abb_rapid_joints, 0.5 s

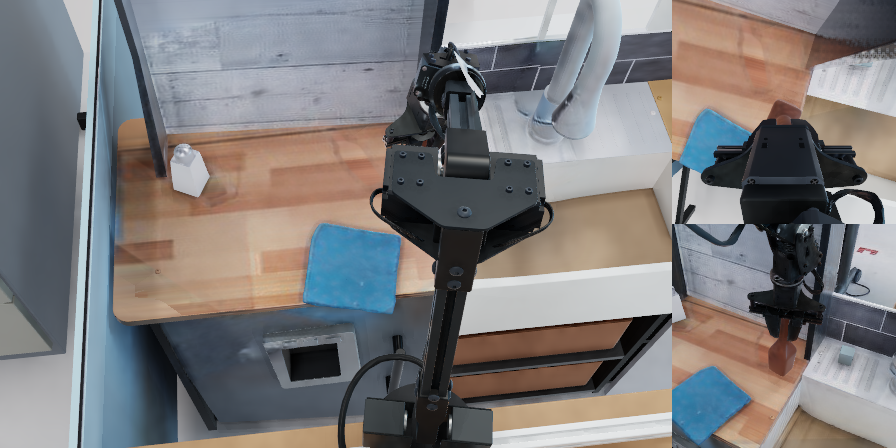R joints -10 12 22 12 50 -34, 334 -38 112, 18 7 -98, 29 -96 -2, 16. Camera -190 93 849, 50 -3 -87, -6 -100 0
MoveAbsJ [-9.6,12.2,21.8,11.8,49.7,-34.2], vmax, fine, tool0;
g_MoveTo 15.7;

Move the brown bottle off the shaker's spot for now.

MoveAbsJ [-9.0,11.2,22.5,11.0,48.4,-33.3], vmax, fine, tool0;
g_MoveTo 2.6;
